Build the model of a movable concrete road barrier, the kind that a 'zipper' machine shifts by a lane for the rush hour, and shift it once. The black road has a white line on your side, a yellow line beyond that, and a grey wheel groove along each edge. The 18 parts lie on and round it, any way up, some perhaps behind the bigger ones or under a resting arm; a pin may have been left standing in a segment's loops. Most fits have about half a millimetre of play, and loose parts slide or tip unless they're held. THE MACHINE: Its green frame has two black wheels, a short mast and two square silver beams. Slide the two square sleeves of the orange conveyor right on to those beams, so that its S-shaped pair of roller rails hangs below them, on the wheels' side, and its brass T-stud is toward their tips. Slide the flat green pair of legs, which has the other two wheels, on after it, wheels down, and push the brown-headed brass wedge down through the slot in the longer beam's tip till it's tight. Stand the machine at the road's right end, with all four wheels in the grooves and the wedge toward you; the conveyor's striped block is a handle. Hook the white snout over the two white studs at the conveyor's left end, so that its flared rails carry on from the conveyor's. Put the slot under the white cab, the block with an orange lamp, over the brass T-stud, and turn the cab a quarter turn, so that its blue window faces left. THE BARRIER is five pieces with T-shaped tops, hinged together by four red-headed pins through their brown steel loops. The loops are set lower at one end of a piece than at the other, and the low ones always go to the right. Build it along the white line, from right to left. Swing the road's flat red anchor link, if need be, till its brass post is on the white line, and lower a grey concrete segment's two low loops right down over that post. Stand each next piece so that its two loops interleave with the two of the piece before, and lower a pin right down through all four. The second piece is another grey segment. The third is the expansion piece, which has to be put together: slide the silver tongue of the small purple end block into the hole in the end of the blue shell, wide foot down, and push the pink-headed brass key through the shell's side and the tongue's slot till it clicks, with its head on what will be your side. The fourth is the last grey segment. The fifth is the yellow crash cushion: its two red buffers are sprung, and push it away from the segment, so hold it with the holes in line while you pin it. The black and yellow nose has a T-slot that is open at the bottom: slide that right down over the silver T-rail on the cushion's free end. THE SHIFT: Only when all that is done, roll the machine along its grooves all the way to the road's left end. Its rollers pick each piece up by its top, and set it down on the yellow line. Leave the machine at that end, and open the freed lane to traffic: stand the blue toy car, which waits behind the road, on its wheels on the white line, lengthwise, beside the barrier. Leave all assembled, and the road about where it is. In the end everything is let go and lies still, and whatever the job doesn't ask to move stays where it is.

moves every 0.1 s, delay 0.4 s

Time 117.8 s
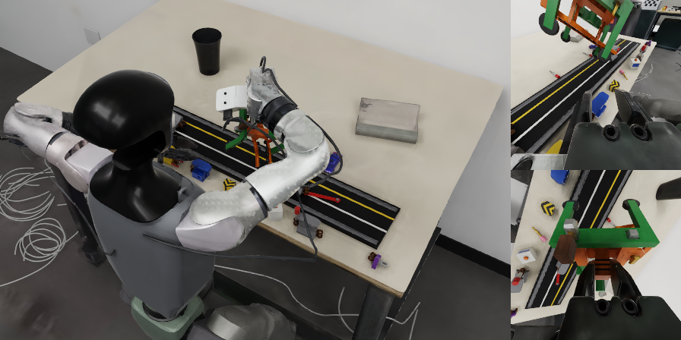C547 R508688460502588548492453588018e523648396 L469709457590542508509499400033e390668437

R528498488501490488490
R531499487500489487490
R532498488500491489490
R531501488499490489490e506506483
R534503486499489489490
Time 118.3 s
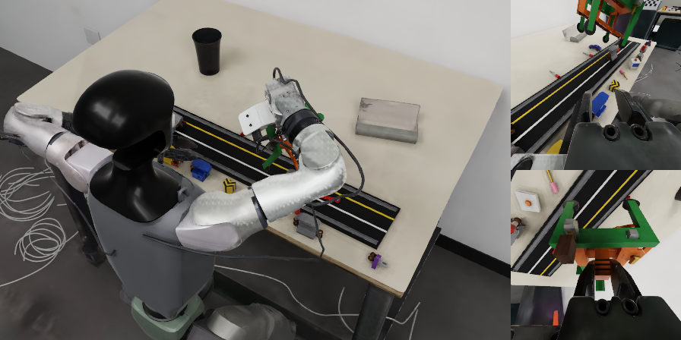C547 R520687452512587548464459584018e528646386 L469709457590542508509499400033e390668437

R533500487500491489490
R532499488500490489490
R533505486498489489490
R534507484497491490490
R534509482496491491490
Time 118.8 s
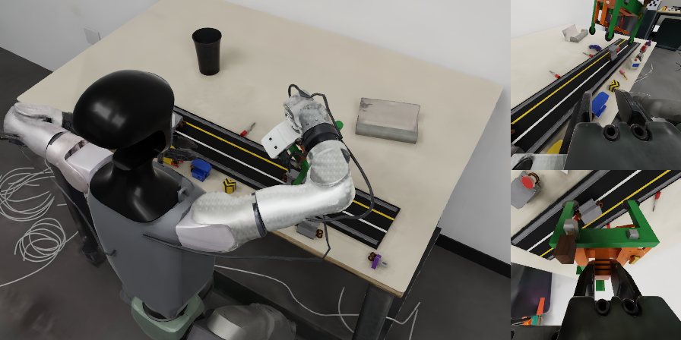C547 R534690444520586546445470578018e530648379 L469709457590542508509499400033e390668437

R534510481496489491490
R534510481495491491490
R531510479495491491490
R527508479496492493490
R525508479496493493490
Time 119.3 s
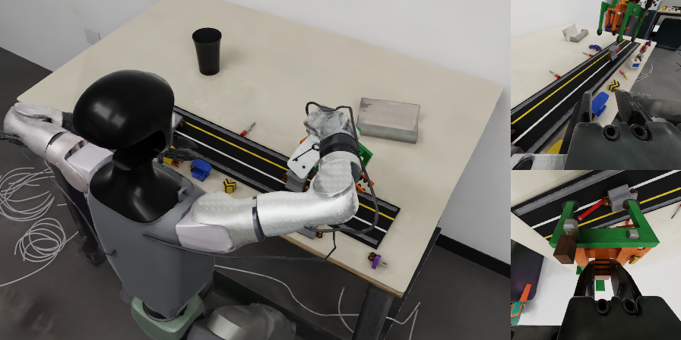C547 R545695438522586546429483568018e531649374 L469709457590542508509499400033e390668437

R522506483497495494490
R516503488498497496490
R514503491499499497490
R512504492500500497490
R512505492
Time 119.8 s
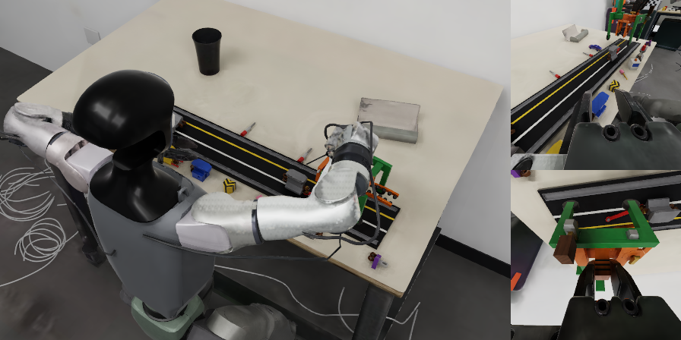C547 R554700430524587542418495557018e531650371 L469709457590542508509499400033e390668437

R511504494501501497490
R510503496501501498490
R510502495501500498490
R510503494500501498490
R510501496501501497490
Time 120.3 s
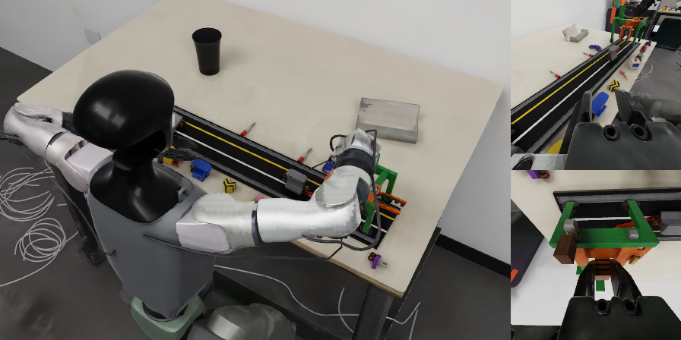C547 R556703427525588541416499554018e532650370 L469709457590542508509499400033e390668437

R508499498501502498490
R507496499502502498490
R507496499502503499490
R506496499502502499490
R507496499502502499490
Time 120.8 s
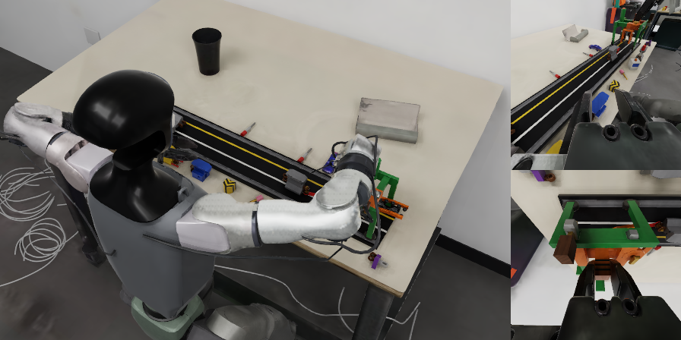C547 R557705426525588540414501552018e532651369 L469709457590542508509499400033e390668437

R506497499
R504497500
R502498501
hold
hold
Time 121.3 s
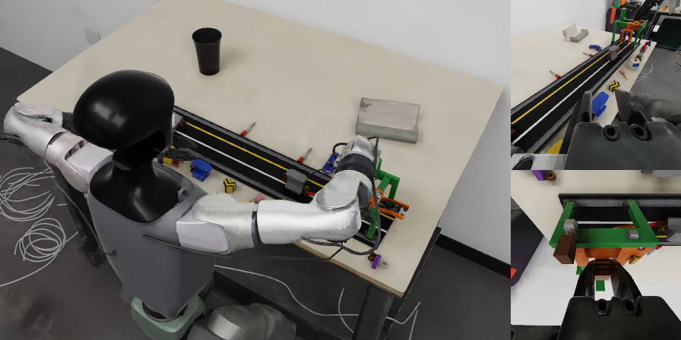C547 R558705426526588541415500553018e532651369 L469709457590542508509499400033e390668437

hold
hold
R500502500
R499504499499501501490
R499505500
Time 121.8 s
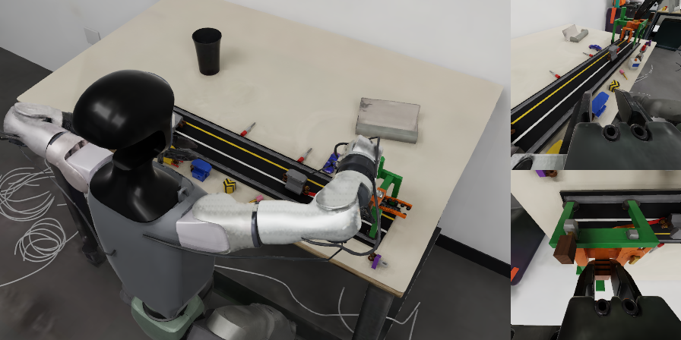C547 R559704426526587541415500553018e532651369 L469709457590542508509499400033e390668437

R499506500
R498507501
R498507501
R497505501
R498504500
R498503500
R498503500
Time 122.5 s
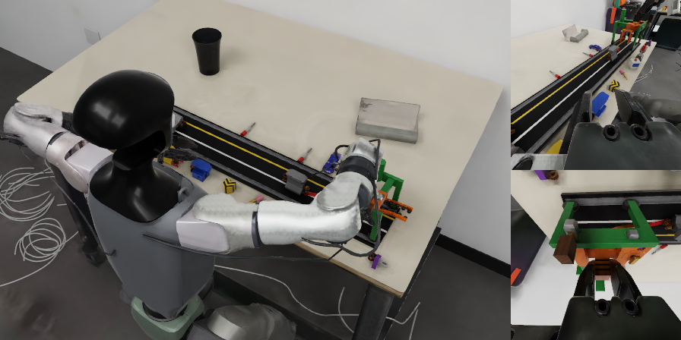C547 R559706425527587541416500555018e532652369 L469709457590542508509499400033e390668437

R498503499
R498503500
R498503500
R499502499
R499502499
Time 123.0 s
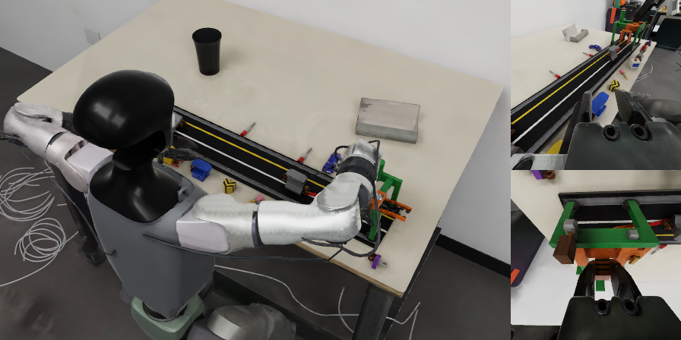C547 R559706426526587541416500554018e532652369 L469709457590542508509499400033e390668437

R499502499
R500502499
R500502499
R500502499
R500502499
hold
R500502499
hold
R500502499500500500514 L500499501503501508500
R500501499500500500510 L501498503506502516500
R499501499500500500508 L500498504508503521500
L498500504506502522500
R497487496 L494503505505502524500
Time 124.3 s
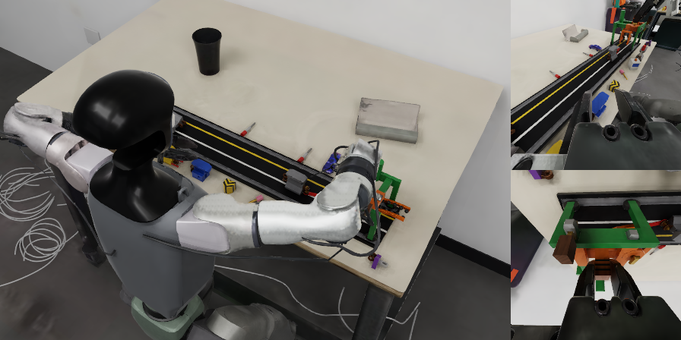C547 R559707426526587541416500554019e532652369 L468709457590544507508500400033e391668437

R496474493 L493503506504502525500
R485467499503502505500 L490505506503503525500
R476470507505505510500 L487507507502503526500
R467479516507509516500 L483509509502503527500
R463485520508511519500 L481510511502503527500
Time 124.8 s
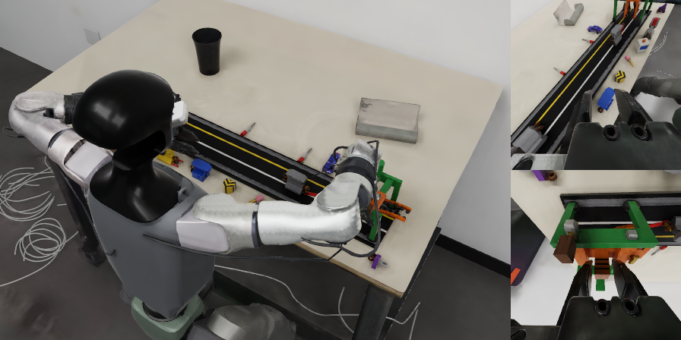C547 R559704425527587541416501554027e532651368 L469707460572568510500515401033e395665441

R462490522508511521500 L477510515502503526500
R462491522508510521500 L477509516502504525500
R465491520508510522500 L476508518502505525494
R467492518507510522500 L475508519502506525494
R469493515507509523500 L470510523502507524495
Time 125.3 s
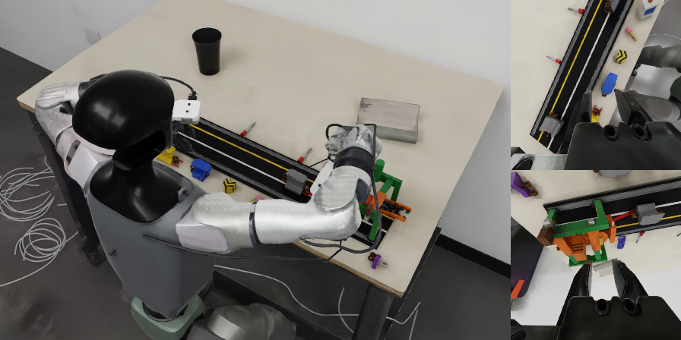C547 R547696429516588544425481564027e531648368 L465708461545589507484516403033e403666449

R470495513506508523500 L468511525502509523500
R475496510506507521500 L465511527501510519500
R479495509506506518500 L464510529501509515500
R481495508506505516500 L464508530500509511500
R484494507505505516500 L466508528497509507500
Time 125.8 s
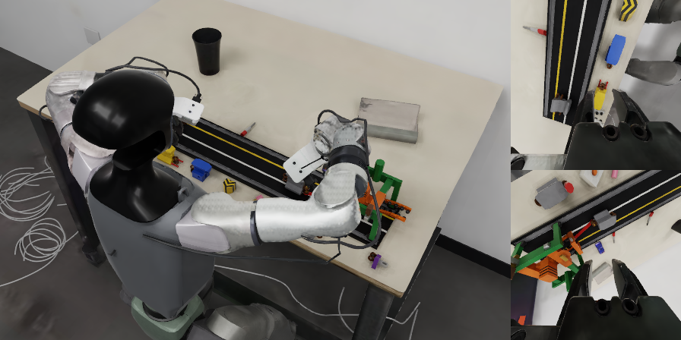C547 R534694436496586551445455570027e531649369 L454711469513599506468510406027e408662451

R485494506505505516500 L465509526495508504500
R486494506505504516500 L465509526493507501500
R489494505505503511500 L476505520496505500500
R488494505505504514500 L488501512499503500500
R484494505506505518500 L497499505
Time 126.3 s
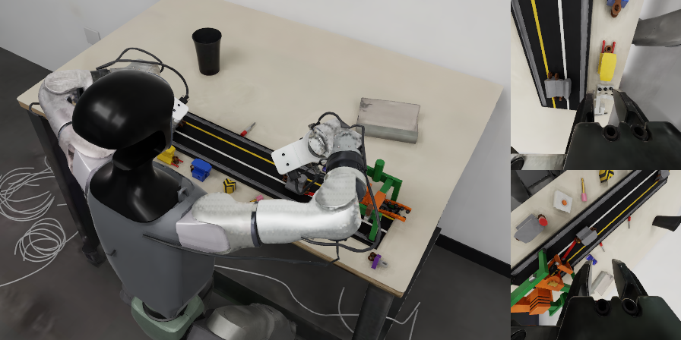C547 R527694438480580557463440571027e531650369 L439716479498600501455500411027e406661450

R482494505507506523500e502511494 L499499503
R482493505508506523500e502512494 L499499503
R483490506509506523500 L499499503
R484488507509505523500 L500499503
R485490505508505523500 L500499502
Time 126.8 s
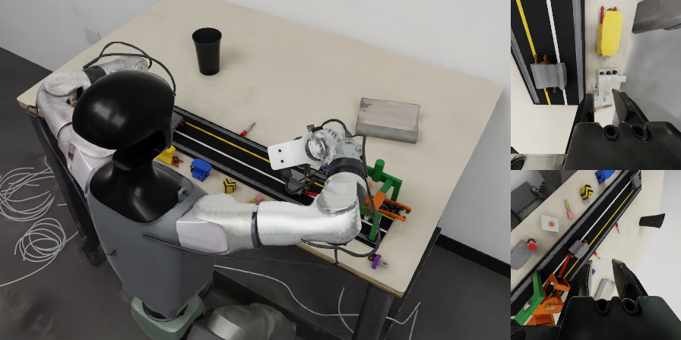C547 R521695440467571562483431570027e532653368 L433718483499600496451496413027e405662449

R485490504508505524500
R485491504507505524500
R484492503507504524500
R485492503507504524500 Le502494500
R486493502507504524500 Le502494500
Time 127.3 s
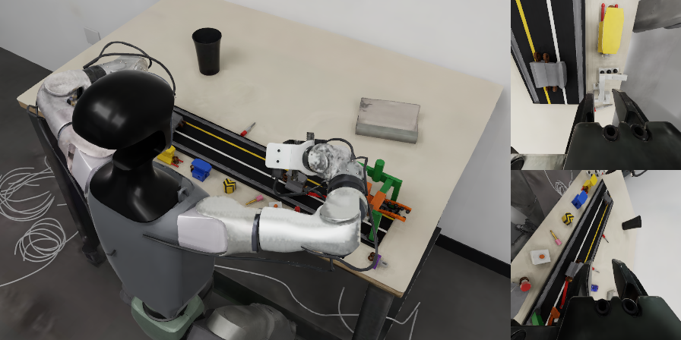C547 R515694441453551572513424563027e533657366 L433718484498600497451496413027e405662449

R487492502506505524500 L499502498
R489492502506505524500 L499503497
R490492503506505525500
R489492502506504524500 L502498501
R495493502504504516500
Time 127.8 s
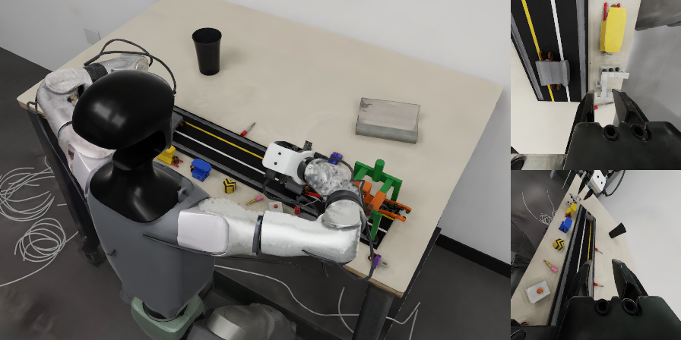C547 R509694442445528579542428555027e533663366 L433718484497600497451496413027e405661450

R496493502504504516500
R494493502504505519500
R494494501503503516500
R496493501503504516500
R494493502503505519500
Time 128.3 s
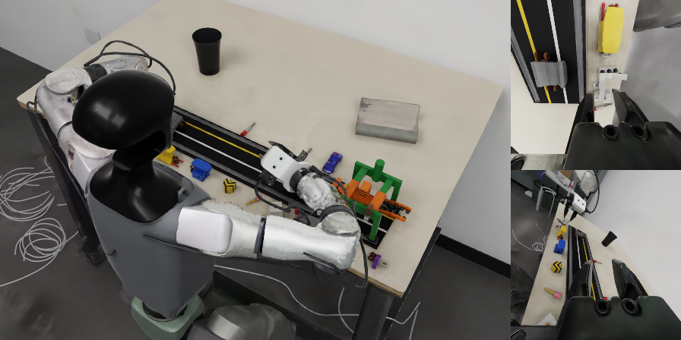C547 R506693443445508583564440548027e533669366 L433717484498600497451496413027e405661450

R495495501503504516500e497515497
R498494501502502508500e498509497
R501492501502501503500
R500493501
R500496500
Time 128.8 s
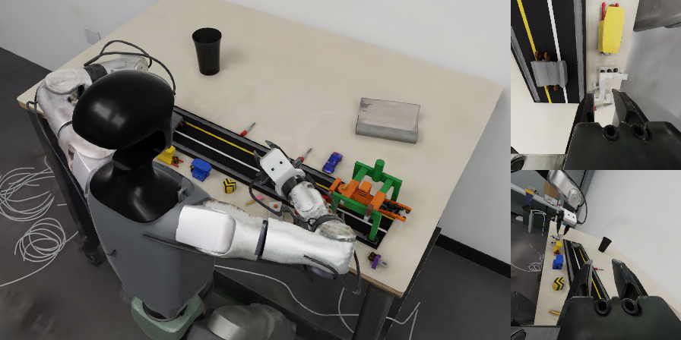C547 R503693443450493586580457542027e532673367 L433717484498600497451496413027e405661450

R500496500
R501497500
R501498500
hold
hold
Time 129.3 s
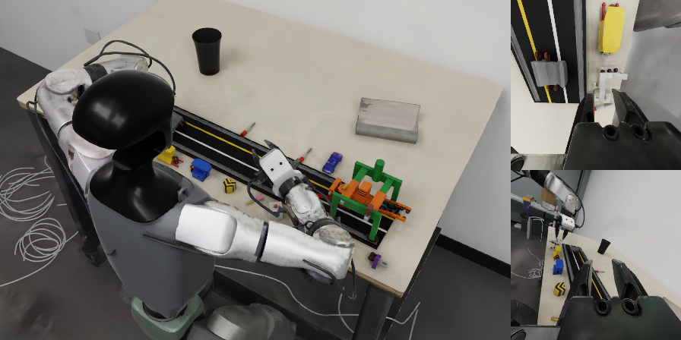C547 R503692443451490587581458541027e532675366 L433717484498600497451496413027e405661450

hold
L500505500
L500510500
L501512499499501500500
L501511498
L501510498
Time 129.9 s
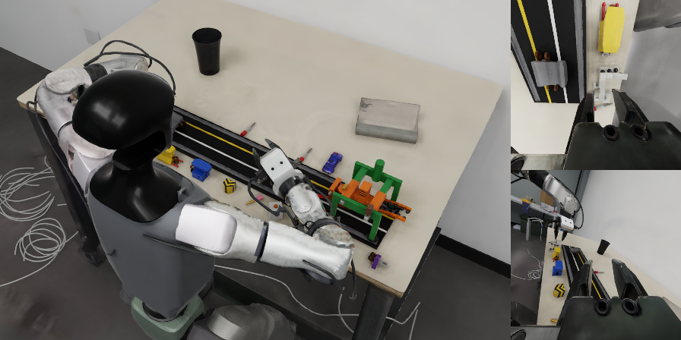C547 R503691444451490587581458541027e532675366 L433717484498600498451497413027e405661450

L500511498
L500511498
L500509499
L500506499
L500504499
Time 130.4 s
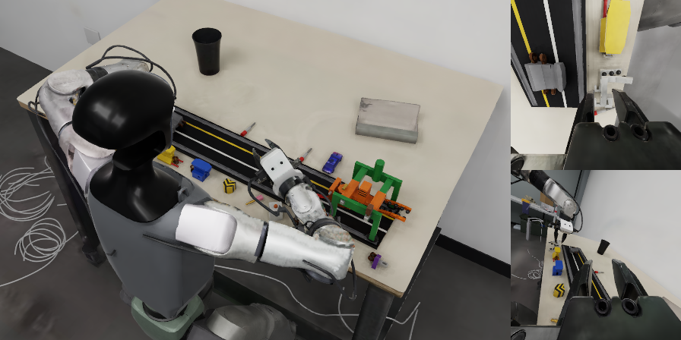C547 R503691443451490587581458541027e532675366 L433722484498600497450497413027e406662450

L499503498
L499503498
L499502498499500500474
L499502498499500500474
L500502498499500500487
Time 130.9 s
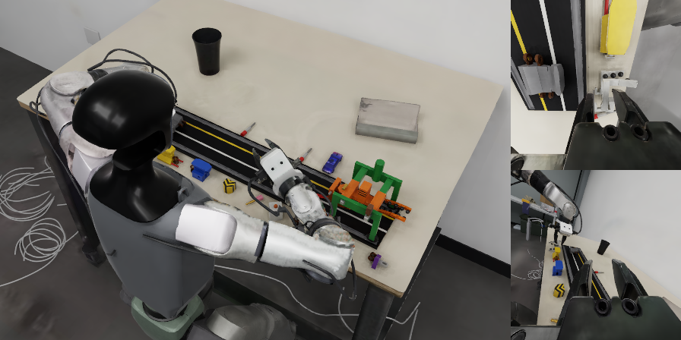C547 R503691443451490587581458541027e532675366 L433723484498600497450497413027e406663450

L500501499499500500494
L500501499499500500494
L500501499500500500494
hold
hold
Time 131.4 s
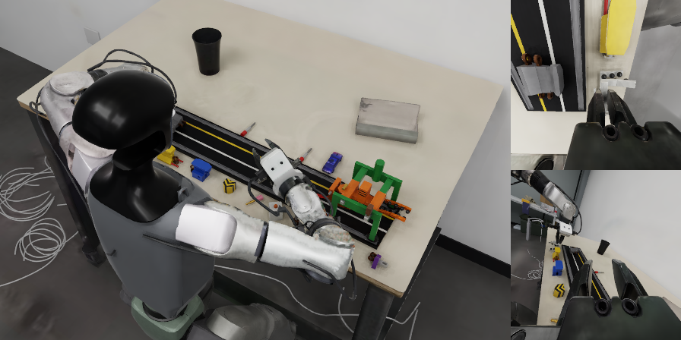C547 R503691443451490587581458541027e532675366 L433723484498600497450497413008e406663450

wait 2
L503486501501499500494
L506472502502498499494
L506473502
L514472506504495496494
L521470508507493494494
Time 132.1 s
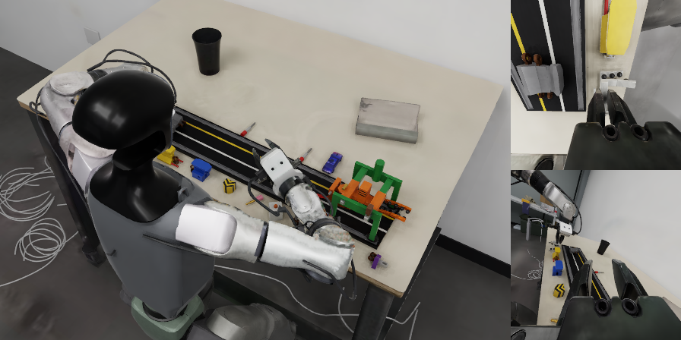C547 R503691443451490587581458541027e532675366 L433723484498600497451497413007e406662450

L528464510509490492494
L522473506506493494494
L524474504505492492494
L528472504506491490494
L533468504507491488494
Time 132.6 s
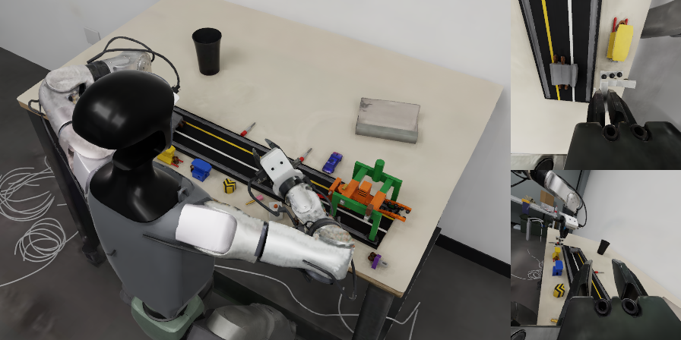C547 R503691443451490587581458541027e532675366 L439711486503600504458505410007e407659450

L536469501505490486494
L537471498504489484494
L532476497503491486494
L533478492500491484494
L536478488498490482494
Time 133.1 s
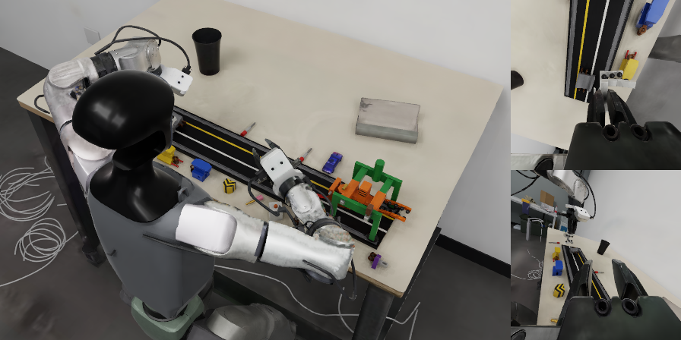C547 R503691443451490587581458541027e532675366 L450702487514598512471515405007e410657451

L527482490499493485494
L526486486496494485494
L528487483494493483494
L532487477490492480494
L531487474488493479494
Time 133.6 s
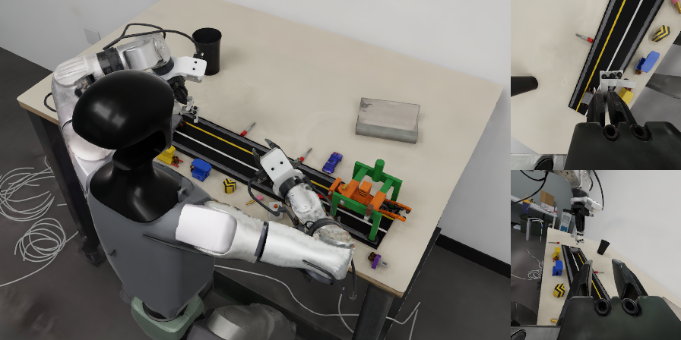C547 R503691443451490587581458541027e532675366 L464695483533593514489518402007e413657453

L528488474487495479494
L527488474487496479494
L525488475486497479494
L524487476486497479494
L522486478486498479494
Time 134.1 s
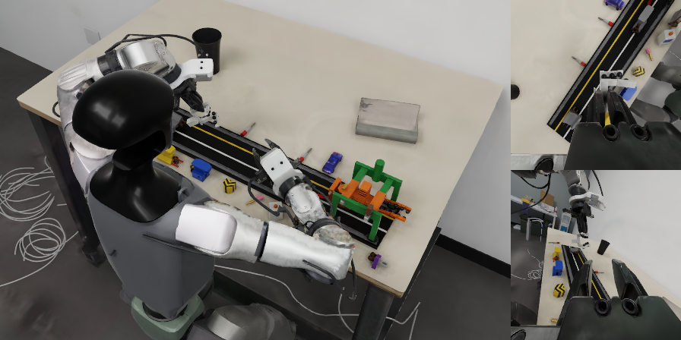C547 R503691443451490587581458541027e532675366 L474695475553585505505503400007e413662453

L521486478486499479494
L518487481485499479494
L516487483485498479494
L514486486486498478494
L512485488487498478494
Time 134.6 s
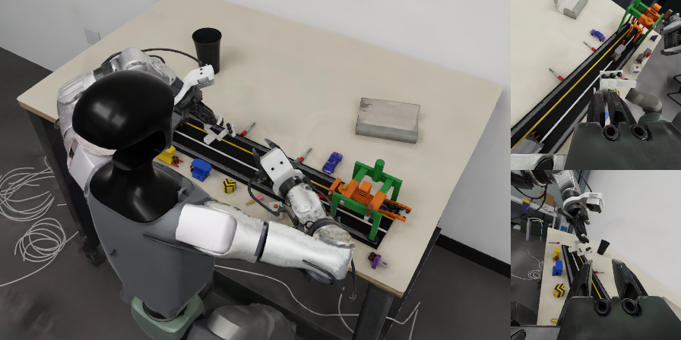C547 R503691443451490587581458541027e532675366 L481696465572568491510477403008e410670452

L510485491487498478494
L509484492487498477494
L506485495488497477494
L504484497489496477494e495527487
L502483500490495477494e496529485
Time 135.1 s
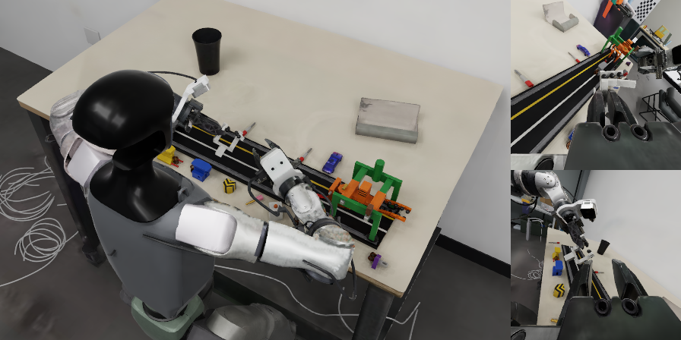C547 R503691443451490587581458541027e532675366 L485697458588544481506451413008e405679449

L501483503491494477494
L497484507494492478494
L496486507494491477494
L494487508496489477494
L494486508497489477494
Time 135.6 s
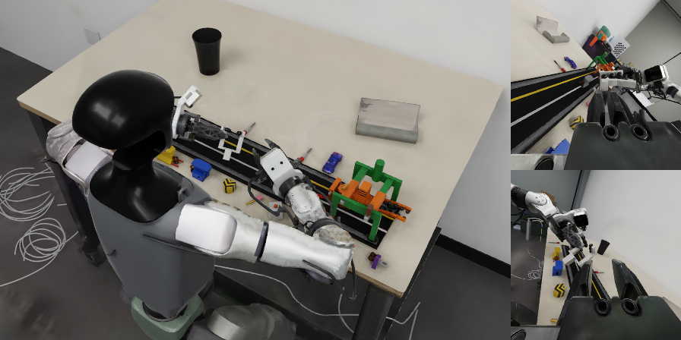C547 R503691443451490587581458541027e532675366 L486696456598512482495432427008e402690442

L493486509498488479494
L492486509498488479494
L491488508499487479494e510524476
L491489508500486480494e513524475
R489501505506501500500 L491489507501486481494
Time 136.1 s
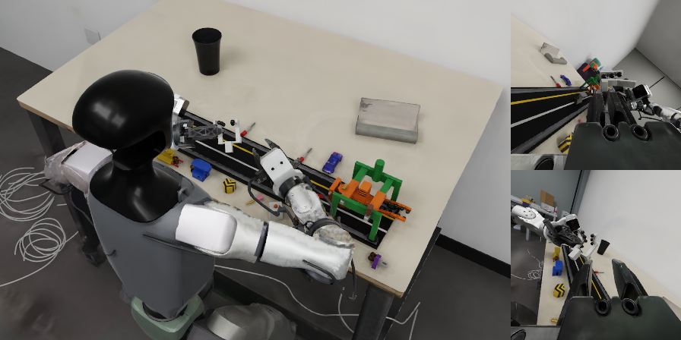C547 R503691443451490587581458541027e532675366 L484694459598480500485426434008e402700433

R478503511513501501500 L490489507502486481494
R471504513516500500500 L494491503502491487494
R476503512515501499500 L498493499503496494494
R481502509513501498500 L500494496503500499494
R487501505508500499500 L501495495503501499494
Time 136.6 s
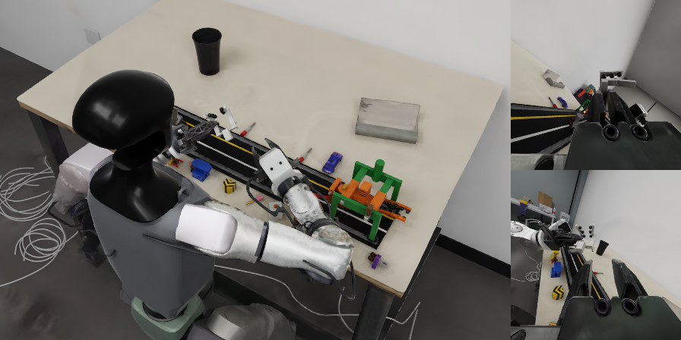C547 R500692445453484587583458537027e531678368 L480692464586454522478428435008e406708423

R489501504507500499500 L502494495503502499494
R490501504506500500500 L502493495503502498494
R487501504506500500500 L502494495502502498494
R490501503505500499500 L501496496
R490500503505500500500 L501498498
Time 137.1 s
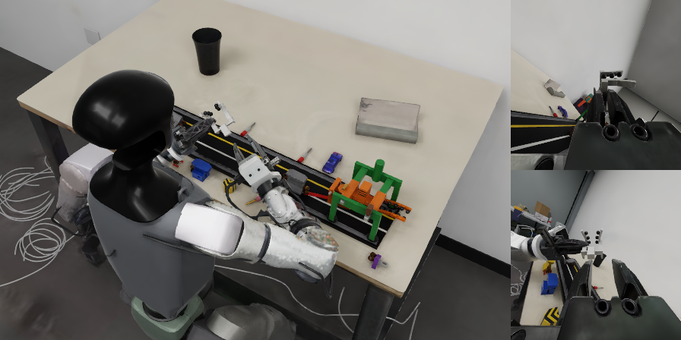C547 R493693450454470584583452528027e527688374 L479692465583451527479429433008e408710421

R490501503505499500500 L501499499
R489501503505499500500
R491500502504499500500
R494500500
R496500499
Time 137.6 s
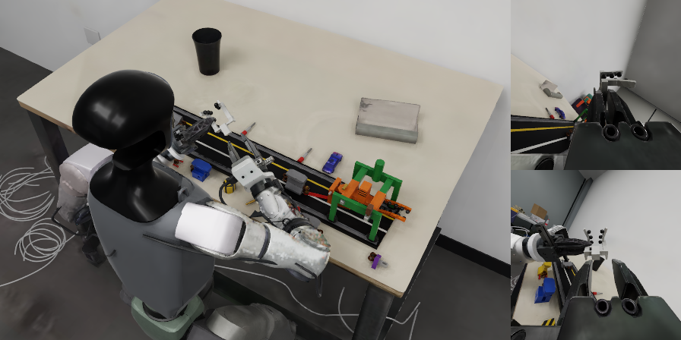C547 R489693452455463582584451524027e524692377 L479690464582449524477430432008e408710421

R496499499
R495499499
R495499499
R496499499
R498500500
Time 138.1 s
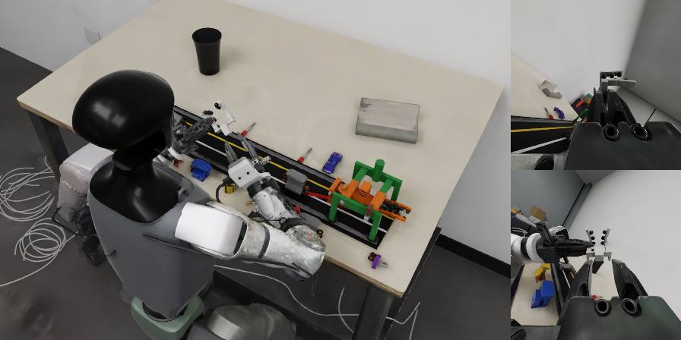C547 R488694452455461581584450522027e522693379 L479690464582449524477430432008e408710421

hold
hold
hold
hold
R497498504
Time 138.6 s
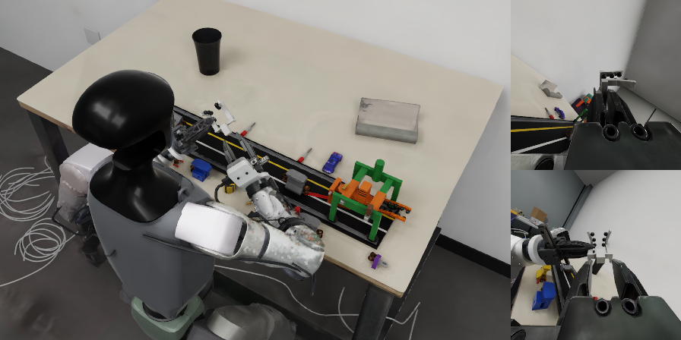C547 R487693452455460580584450522027e522694379 L479690464582449524477430432008e408710421

R495496507
R494496509
R496496508500499500500
R497496508
R498496508
R498496507
R499497507
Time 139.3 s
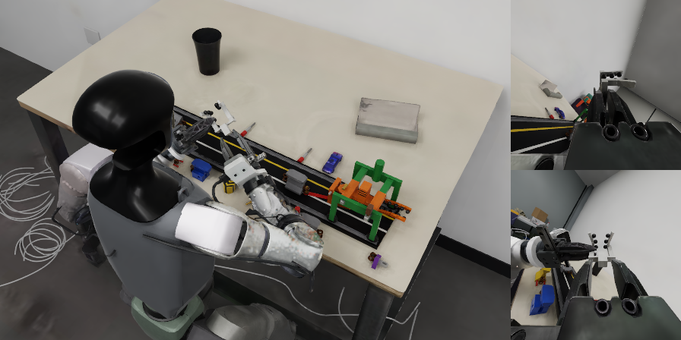C547 R485692454453460579583449523027e522694381 L479690464582449524477430432008e408710421

R500498505
R501499503
R502499502
R501499502
R501499502499501500473
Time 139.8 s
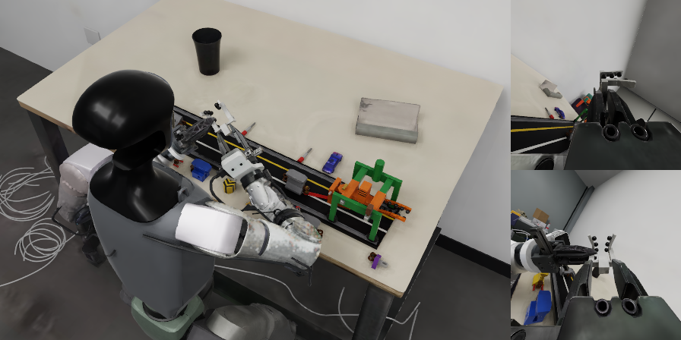C547 R484691456453460579583449524027e521693383 L479690464582449524477430432008e408710421

R501499501500501500473
R500499500500500500486
R499499500500500500488
R499500500500500500488
R499500500500500500488
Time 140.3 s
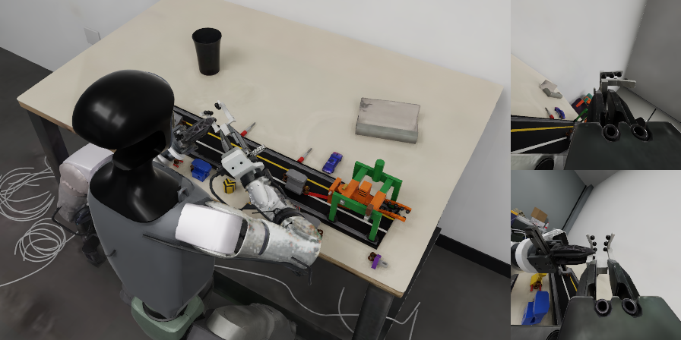C547 R484691457454461580583449523013e521693383 L479690464582449524477430432008e408710421

hold
hold
hold
hold
L500500499500500500514
